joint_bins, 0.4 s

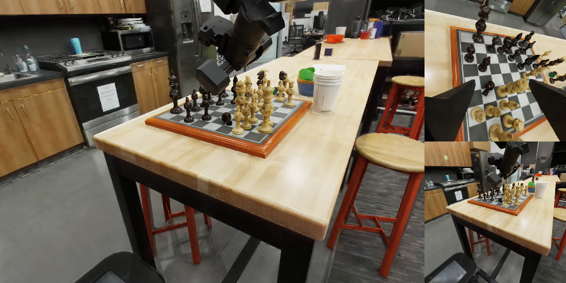R joints 11 123 129 -54 25 -8, 553 33 147, 68 -29 -68, 0 -92 39, 78. Camera 157 432 270, 67 -58 -46, -67 -74 -4

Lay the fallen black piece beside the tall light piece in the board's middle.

128 122 124 130 125 128 254
